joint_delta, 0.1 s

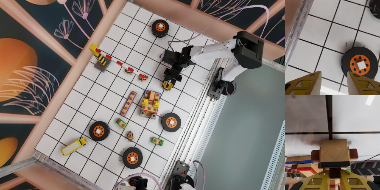R joints 12 97 51 -33 -39 106, 272 -137 47, 0 64 -77, -100 0 0, 13. L joints 18 55 51 -52 1 1, 238 382 183, 54 17 -83, 30 -95 0, 27. Camera 302 123 924, 8 -16 -98, -89 -46 0

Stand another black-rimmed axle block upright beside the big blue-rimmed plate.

R500500500501500502487 L500500500500500500501
